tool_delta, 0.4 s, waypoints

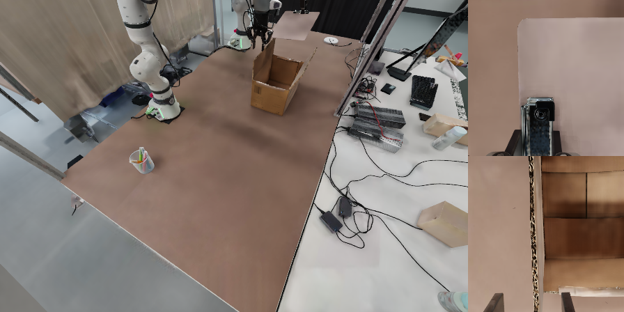R 130 491 1078, 1 100 0, 88 -1 -48, 50. L 434 428 1422, 16 98 8, -46 14 -88, 26. Camera 849, -1 82 58, 100 1 0

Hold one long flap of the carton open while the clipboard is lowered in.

R494500571500500500499 L500500500500500500475
